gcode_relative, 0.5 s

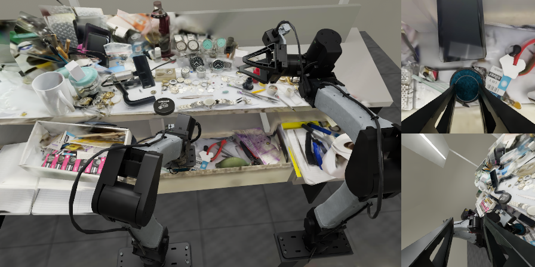R 343 -50 393, 10 99 3, 48 -2 -88, 55. L 297 141 38, 39 -1 -92, -1 -100 1, 41. Camera -221 122 812, 63 -6 -77, -9 -100 0

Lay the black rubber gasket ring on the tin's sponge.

T2 G91 G1 X3.1 Y-1.7 Z7.6 A-0.7 B-1.8 C0.2 S39.0
